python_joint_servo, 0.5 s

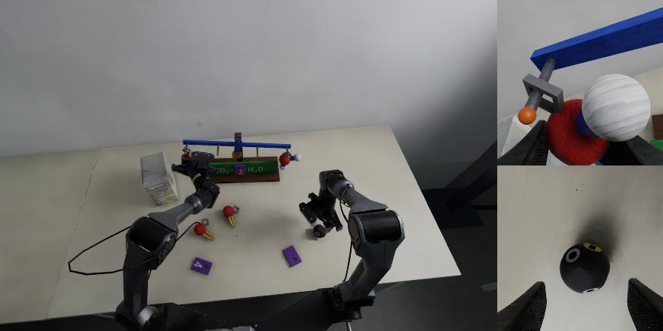R joints 1 103 -58 0 64 -109, 251 -293 71, -24 0 -97, 91 34 -23, 63. L joints -34 123 -75 -82 -51 84, 514 165 179, 89 35 -28, 17 -84 -51, 45. Camera -87 -25 983, 56 -3 -83, -9 -100 -3
right.servo_j([0.022, 1.798, -1.010, 0.001, 1.122, -1.896])
right.gripper.move(0.063)
left.servo_j([-0.590, 2.144, -1.314, -1.435, -0.893, 1.468])
left.gripper.move(0.045)

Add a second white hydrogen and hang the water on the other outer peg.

right.gripper.move(0.064)
left.servo_j([-0.595, 2.179, -1.287, -1.384, -0.909, 1.399])
left.gripper.move(0.000)
